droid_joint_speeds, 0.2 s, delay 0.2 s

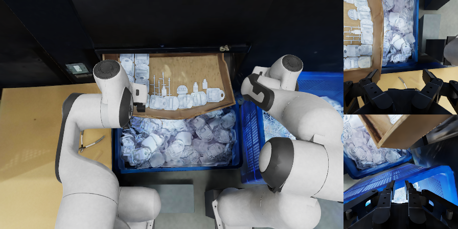R joints 10 -1 -26 -143 1 149 -130, 480 -347 611, 12 -1 -99, 93 -36 12, 20. L joints 1 -41 0 -153 -1 111 45, 327 220 756, -1 -1 -100, -100 -1 1, 85. Camera 3 51 1622, 35 1 -94, 0 -100 -1

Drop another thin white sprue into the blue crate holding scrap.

[0.28, 0.12, 0.26, -0.06, 0.08, 0.24, 0.10, 0.76, 0.00, 0.00, 0.00, 0.00, 0.00, 0.00, 0.00, 0.00]
